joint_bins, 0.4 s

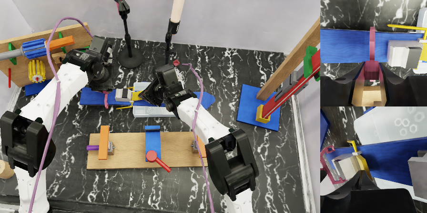R joints 30 130 98 -12 -12 63, 473 54 76, 50 54 -68, -24 -66 -71, 0. L joints -15 126 112 -56 -7 -17, 467 188 102, 37 3 -93, 6 -100 0, 20. Camera 57 -41 893, 41 3 -91, 10 -100 1

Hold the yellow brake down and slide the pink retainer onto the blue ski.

129 130 121 135 126 128 0 128 127 127 128 128 128 0
